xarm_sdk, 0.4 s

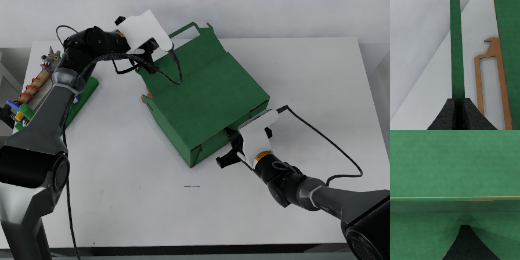R 353 -73 73, 74 49 -46, 55 -83 0, 0. L 542 110 172, 57 -43 -70, -78 -56 -29, 9. Camera 4 -3 850, 42 1 -91, 0 -100 -1
right.set_servo_cartesian([352.9, -72.5, 73.4, 179.5, -62.4, 34.0])
right.set_gripper_position(0)
left.set_servo_cartesian([541.7, 109.6, 171.7, -157.7, -40.4, -69.4])
left.set_gripper_position(81)

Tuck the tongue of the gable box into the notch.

right.set_servo_cartesian([377.0, -62.1, 88.4, 179.6, -66.9, 33.5])
left.set_servo_cartesian([538.9, 105.4, 169.8, -157.9, -39.9, -70.4])
left.set_gripper_position(0)
